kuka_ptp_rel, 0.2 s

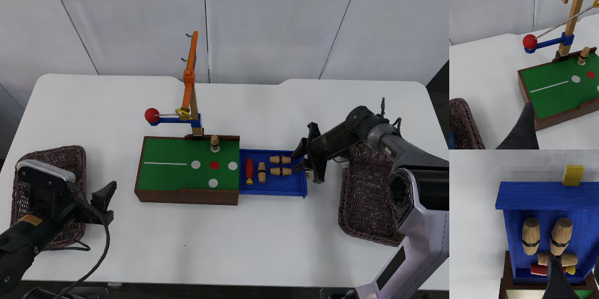R joints -2 111 -69 32 55 71, 360 -221 117, 3 47 -88, -100 5 -1, 34. L joints -16 34 -30 -6 32 6, 219 231 320, 80 -28 -53, -33 -95 0, 70. Camera -20 -15 884, 48 -1 -88, -1 -100 1

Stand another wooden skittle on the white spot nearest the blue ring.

R: PTP_REL {A1 0.00, A2 -0.12, A3 0.06, A4 -0.11, A5 0.01, A6 0.24}
R: GRIP(33.5)
L: GRIP(70.3)
